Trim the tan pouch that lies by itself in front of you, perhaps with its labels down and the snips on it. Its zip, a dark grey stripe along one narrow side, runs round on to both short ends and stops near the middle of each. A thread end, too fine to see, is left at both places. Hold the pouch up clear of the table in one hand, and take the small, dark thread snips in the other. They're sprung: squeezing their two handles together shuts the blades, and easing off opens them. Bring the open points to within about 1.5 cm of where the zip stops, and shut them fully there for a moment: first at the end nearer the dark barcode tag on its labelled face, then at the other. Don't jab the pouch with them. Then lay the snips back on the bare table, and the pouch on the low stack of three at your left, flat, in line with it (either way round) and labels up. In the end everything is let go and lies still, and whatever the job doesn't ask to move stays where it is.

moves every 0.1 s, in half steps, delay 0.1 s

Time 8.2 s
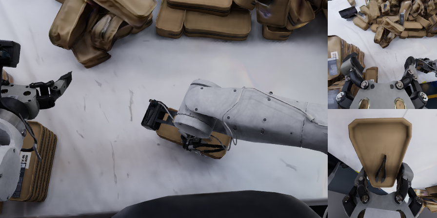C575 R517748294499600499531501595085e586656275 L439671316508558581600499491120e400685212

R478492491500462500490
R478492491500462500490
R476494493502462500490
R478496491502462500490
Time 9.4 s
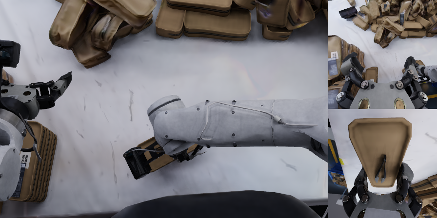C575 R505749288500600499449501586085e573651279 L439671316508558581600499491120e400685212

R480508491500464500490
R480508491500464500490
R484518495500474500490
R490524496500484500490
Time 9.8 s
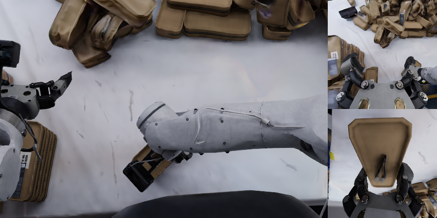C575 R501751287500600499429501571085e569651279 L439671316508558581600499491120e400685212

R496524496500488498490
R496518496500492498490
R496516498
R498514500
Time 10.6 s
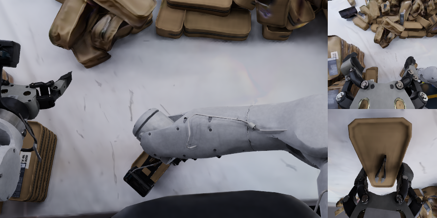C575 R500758286500600499425501566085e565653279 L439671316508558581600499491120e400685212

hold
hold
hold
R502502502500500500522
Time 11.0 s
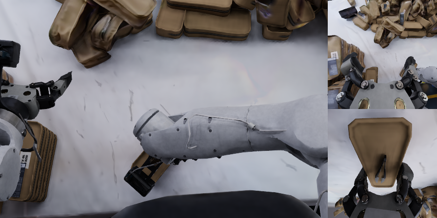C575 R500758286500600499425501566085e565653279 L439671316508558581600499491120e400685212

R502502502500500500522
R502500500500500498518
hold
hold
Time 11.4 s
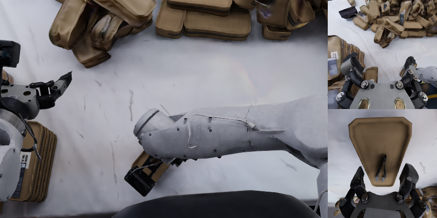C575 R500758286501600499425501566105e565653279 L439671316508558581600499491120e400685212

hold
hold
R498484500 L512508495496504502460
R500468500 L525514489492508506460
R508446502 L543522482486512509460e467464523
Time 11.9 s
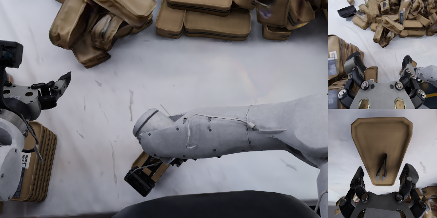C575 R501756285502600499424502565105e566650279 L441673315510561579599499488089e399683214

R518432507 L555528476483516511460e461454532
R514438509 L545524480485514511469
R526448509e536450504 L545526478486514509484
R542450508e548448500 L551528478484516509500e478456541
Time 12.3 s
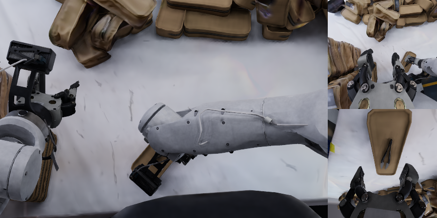C575 R505745286501600499424502565105e572643280 L451679311512570570597505478047e395676220

R558454511 L555532476482516509500e468436551
R562460507 L547530480483514513500
R564464505 L551532480483516511500
R566464507 L551534478483516511500
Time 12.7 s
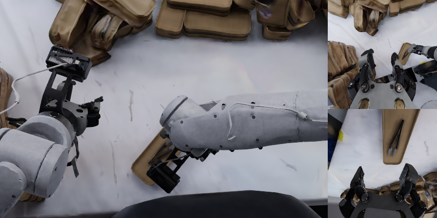C575 R518737287501600499424501565105e582635279 L463686306515580558594507466047e392667229

R542476504 L531520487490510508500e494454538
R542482504e535466488 L531520487490510508500
R558482503e545462480 L539530484485512511500
R574478511 L555538476483516511500
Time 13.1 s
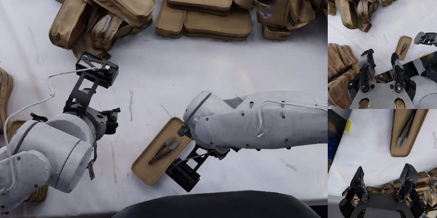C575 R528733288501600499424501565105e592630276 L472692302515586548590508457047e393660238

R546486506 L533522487492510508500
R544490502 L531522487490510506500
R558488503e545474472 L543534480484512509500e528474545
R572488505e552468464 L553540476481516511500e540470554
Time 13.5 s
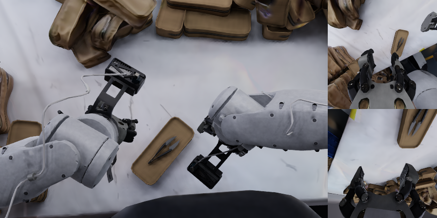C575 R539731289501600499424501565105e601626271 L480699298514591538585509449047e398657246

R548490506 L533522489492510508500
R546490504 L526528491492510508500
R556488503 L537546486484514509500
R566488505e542474462 L545554478479516511500e548486540
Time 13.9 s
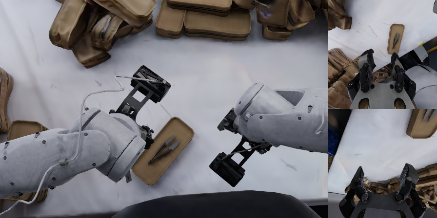C575 R551728290501600499424501565105e609622266 L488706295511595528580508440047e405654254

R548490502e521466473 L535558484481514511500e542482536
R534490506 L524562493485514511500
R526492503 L522568491484514509500
R516496501 L516544491488510505500
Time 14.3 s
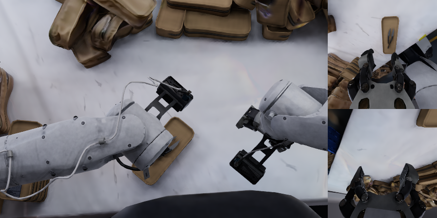C575 R559727291501600499424501565105e613618261 L495719292507599514572505431047e414653260

R504498498e484466503 L512540493490508506500e525482519
Re472456509 L512544493490508506500e529474523
R504496500 L506540498494508510500
L506532498494506508500
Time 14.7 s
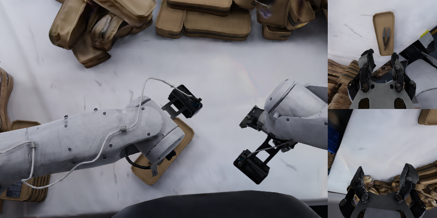C575 R560727291501600500425501566105e611614261 L497727290503600507568503427047e419652263

Re478472507 L508528496494506504500
R494498504e468460509 L506522496494504502500e517480513
R506498502 L506518496496504502500e517470515
L500510506500504504500
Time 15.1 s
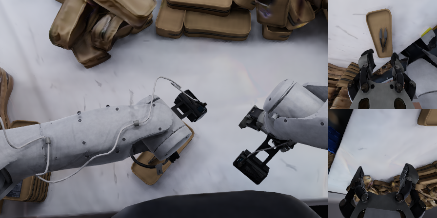C575 R560727291501600499424501565105e608610262 L499732289502600503565501424047e424651265

Re472468505 L500512500498502504500
Re466462506 L502512498496502502500
R504498502 L504512496e516482509
L504514498496502502500e518478511
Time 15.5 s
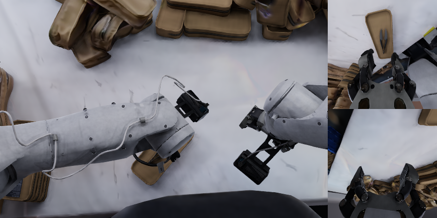C575 R560727291501600499424501565105e605607263 L500735288501600500564499423047e426650266

L500508504
Re476476505 L500504502
Re478480503
R504500502
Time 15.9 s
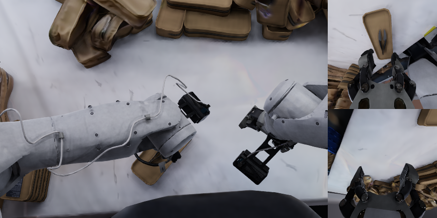C575 R560727291501600499424501565105e604605263 L500736289500600500563500423047e428648267

hold
hold
L500504502
L502508502
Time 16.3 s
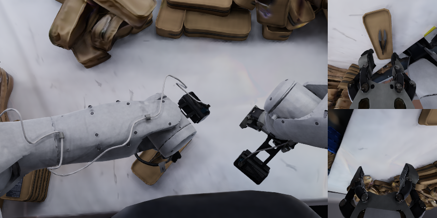C575 R560727291501600499424501565105e603605263 L500736289500600500563500423047e428648267

L502510500
L504512500
L504512502e512490505
L502512502500498500500e512488507
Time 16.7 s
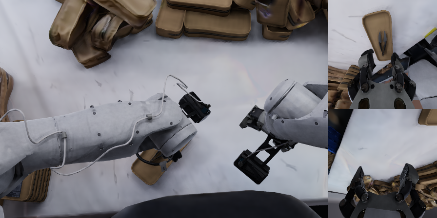C575 R560727291501600499424501565105e603604264 L501738289500600499564499423047e429648267

L500510506
L500512504
L502512500
L502514500
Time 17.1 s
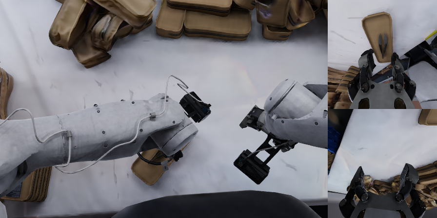C575 R560727291501600499424501565105e603604264 L501740290500600500564500423047e431648268

L502514500
L502514500
L500514500
L500514500
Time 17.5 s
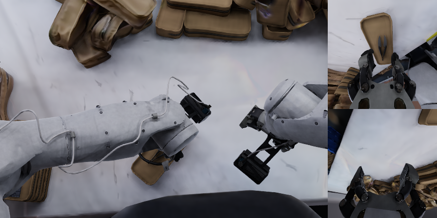C575 R560727291501600499424501565105e603604264 L502743290500600500564500423047e431649267

L498514498
L500514498
L500514500e508500502
L500512500e506500502
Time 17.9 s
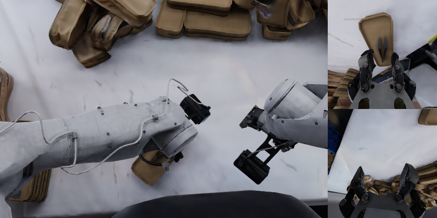C575 R560727291501600499424501565105e603604264 L502745290500600500564500423047e432650267

L498512500
L500512500
L500512498
L500510500
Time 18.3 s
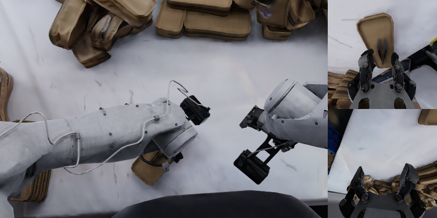C575 R560727291501600499424501565105e603604264 L502747290500600500564500423047e433651267

L498510500
L498510500
L500510500
L500508498
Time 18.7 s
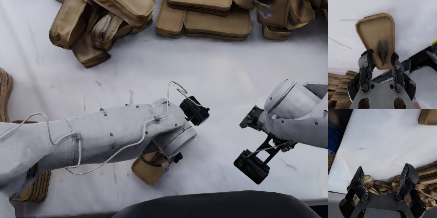C575 R560727291501600499424501565105e603604264 L502749290500600500564500423047e433651267

L500508498
L500508500
L500508500
L500508500
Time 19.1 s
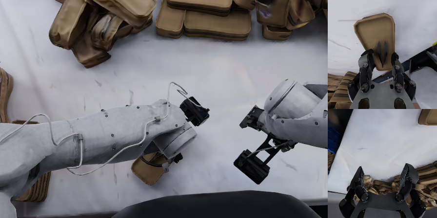C575 R560727291501600499424501565105e603604264 L502750290500600500564500423047e434652267

L500500500
L500500500
hold
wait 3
L500502500500500500471
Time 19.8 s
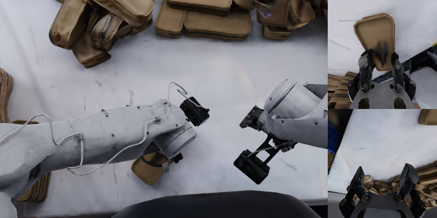C575 R560727291501600499424501565105e603604264 L502750290500600500564500423047e434652267

Re492492500 L500502500500500500471
Re492492500 L502500494498500500481
L502500496
hold
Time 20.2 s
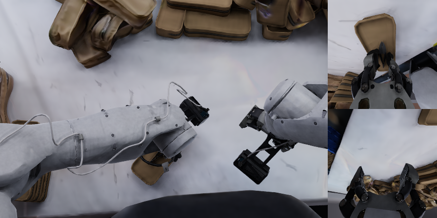C575 R560727291501600499424501565105e602604264 L502751290500600500564500423019e434652267

hold
hold
R500500500500500502515 L498494500
R500500500500500502515 L498488500
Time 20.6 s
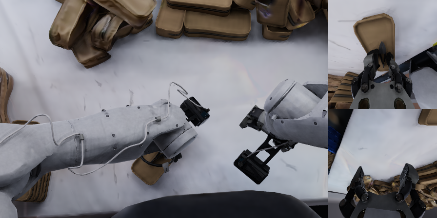C575 R560727291501600499424501565111e602603264 L502750290499600499564500423019e433652267

R500500500500500500509 L496464506502500498500
Re484486503 L494446510504498496500
Re480484503 L496460510
R496500500 L492468510504500496500
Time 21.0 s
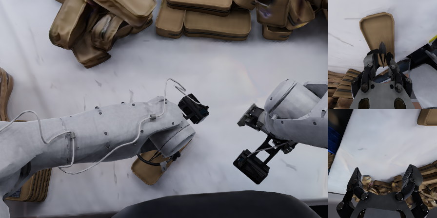C575 R560727291501600499424501565120e600603264 L501743291501600501564500423019e430648267

R488502497 L488466509
R484502499 L487466513504500496500
R482500501 L494472510504500496500
R482500503 L494478508
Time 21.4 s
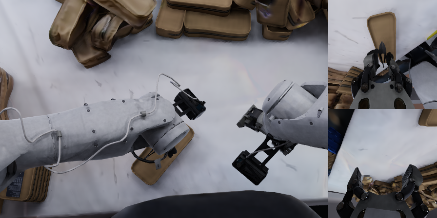C575 R559727290501600499425502566120e599602265 L499737292503600503564500423019e426645267

R484500501 L496482508504500498500
R484500501 L496484506
R486498501e480490505 L496486506502498496500
R486498501e478488505 L496486508
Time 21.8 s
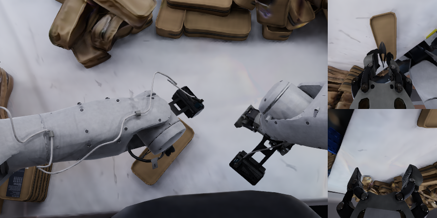C575 R557728290501600499425501566120e597602266 L498734293505600504564500423019e424643267

R492500502 L496486506
R496502500 L498486504502500498500
L498492504
L498496504
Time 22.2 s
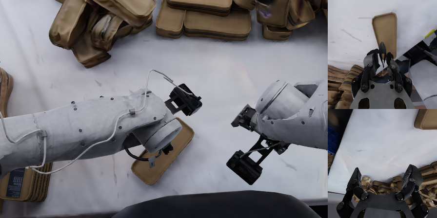C575 R556728291501600499424501565120e596601266 L497733293506600504565500424019e422643266

L500498504
L500498504
L500498504
L500498504
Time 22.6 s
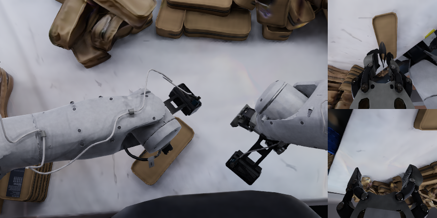C575 R556728291500600499424501565120e594601267 L497733293506600504565500424019e421642266

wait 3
R474504497 L490472510504500496500
R448510496 L479446517508500492500
R428512495 L473434523510500490500
R448508498 L481456513506500492500
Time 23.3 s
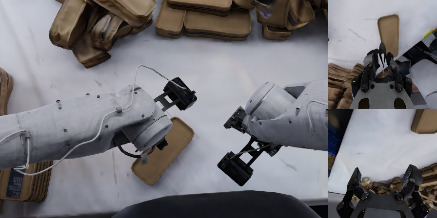C575 R549730290501600499425502566120e589602269 L493724296510599510565501424019e415638264

R444508495 L481460513506500492500
R432510497 L475452515508500490500
R418512494e461530524 L471442521511498488500
R444508495e479526517 L481462511506500492500
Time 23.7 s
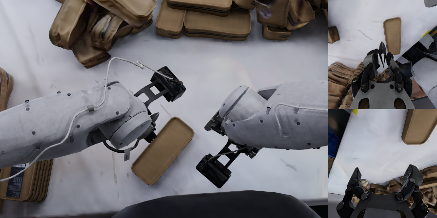C575 R538732289502600499425502566120e581605273 L488714300517597516565501424019e406635260

R440508491 L479472511509500488500e459502470
R430510495 L469470513513500485500e446506458
R416512492500496504500 L461468514513498485500
R442508495 L476480507508498490500
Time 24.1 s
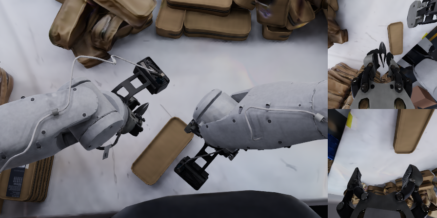C575 R526734288501600499425501566120e573610276 L483707303526594523565501424019e397634252

R444510493 L474486509509498488500
R432516495 L467482511513500483500
R420518490e455544514 L455480514517498481500
R446512494e478534509 L474490505509498488500
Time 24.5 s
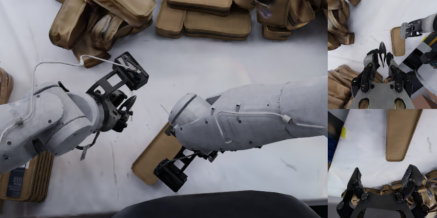C575 R515738288501600499424501565120e565615278 L477703306536587533565501424019e389633243

R454518490 L476494503506498490500
R456522494 L478488507511500488500
R456522492 L470490509508498490500
R462518494 L480492503506498490500
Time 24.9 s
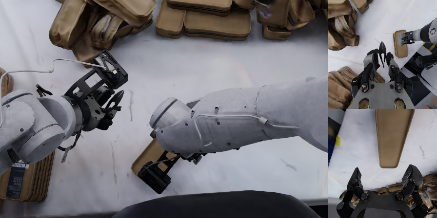C575 R508742287501600499424501565120e560620279 L472700307542582538566501425019e383634235

R468514495 L484494503506498492500
R476508495 L490498502
R480506497 L492498502502500496500
R480506497 L492496502
